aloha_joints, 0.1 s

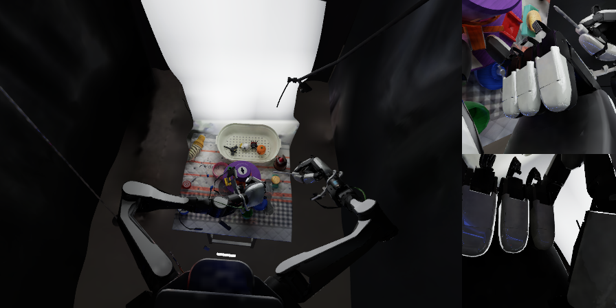R joints -67 -47 76 4 44 18, 454 -276 110, 16 98 -13, -95 18 24, 14, tips 36 90 69, 38 51 74, 22 74 7, 37 72 -7, 50 71 -23. L joints 23 -81 43 92 27 38, 389 -59 92, 47 15 -87, 27 -96 -2, 13, tips 25 -90 76, 25 -49 77, 19 -76 9, 34 -74 0, 49 -77 -18. Camera -94 -8 1162, 52 1 -86, 4 -100 1
[0.400, -1.417, 0.745, 1.602, 0.471, 0.665, 0.14, 0.025, -0.090, 0.076, 0.025, -0.049, 0.077, 0.019, -0.076, 0.009, 0.034, -0.074, 0.000, 0.049, -0.077, -0.018, -1.169, -0.815, 1.318, 0.078, 0.771, 0.322, 0.15, 0.036, 0.090, 0.069, 0.038, 0.051, 0.074, 0.022, 0.074, 0.007, 0.037, 0.072, -0.007, 0.050, 0.071, -0.023]

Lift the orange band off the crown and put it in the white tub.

[0.322, -1.382, 0.702, 1.463, 0.485, 0.777, 0.00, 0.025, -0.090, 0.076, 0.025, -0.049, 0.077, 0.019, -0.076, 0.009, 0.034, -0.074, 0.000, 0.049, -0.077, -0.018, -1.169, -0.815, 1.318, 0.078, 0.771, 0.322, 0.00, 0.036, 0.091, 0.069, 0.038, 0.050, 0.074, 0.022, 0.074, 0.007, 0.037, 0.072, -0.007, 0.050, 0.071, -0.023]
